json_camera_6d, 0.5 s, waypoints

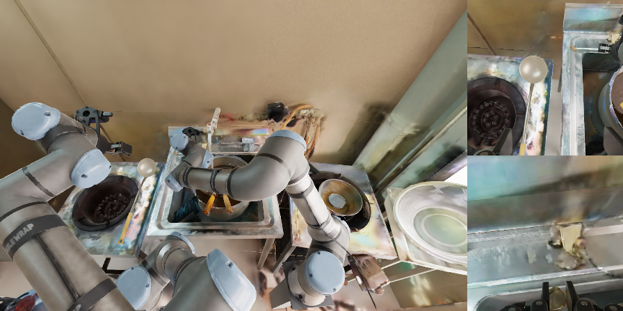R -213 -23 1138, 6 12 99, 99 7 -7, 20. L -413 -4 698, -5 22 97, 100 -5 7, 88. Camera 951, -1 -65 -76
{"right": {"position": [-0.213, -0.023, 1.138], "rotation": [0.081, -0.990, 0.118, 0.995, 0.074, -0.068], "gripper": 0.020}, "left": {"position": [-0.413, -0.004, 0.698], "rotation": [-0.062, -0.975, 0.213, 0.997, -0.048, 0.067], "gripper": 0.088}}

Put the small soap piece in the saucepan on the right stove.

{"right": {"position": [-0.148, 0.052, 0.965], "rotation": [0.081, -0.990, 0.116, 0.995, 0.074, -0.066], "gripper": 0.000}, "left": {"position": [-0.413, -0.004, 0.698], "rotation": [-0.062, -0.975, 0.213, 0.997, -0.048, 0.067], "gripper": 0.088}}
